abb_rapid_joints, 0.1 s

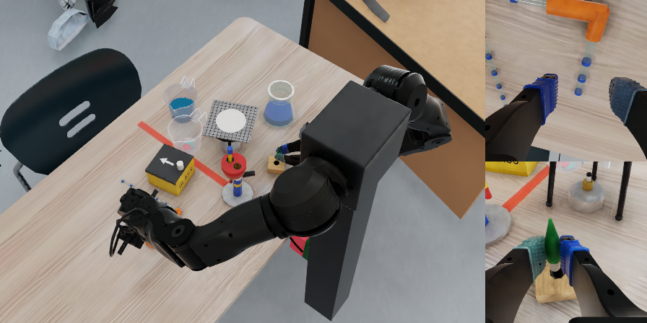R joints -16 35 -36 77 25 -1 33, 230 -142 69, 85 40 -33, 43 -90 0, 12. L joints -58 -43 82 49 82 -15 -43, 361 243 61, 27 -6 -96, -23 96 -13, 41. Camera -186 544 1206, 35 -44 -83, -78 -63 1
T_ROB_R: MoveAbsJ [-16.0,35.4,-36.1,77.3,24.6,-1.0,32.5], vmax, fine, tool0;
T_ROB_R: g_MoveTo 12.0;
T_ROB_L: MoveAbsJ [-57.7,-42.8,81.9,49.0,82.0,-14.6,-43.1], vmax, fine, tool0;
T_ROB_L: g_MoveTo 41.3;

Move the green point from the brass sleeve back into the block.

T_ROB_R: MoveAbsJ [-13.6,32.3,-36.7,71.2,23.3,-0.1,37.9], vmax, fine, tool0;
T_ROB_R: g_MoveTo 0.0;
T_ROB_L: g_MoveTo 41.7;
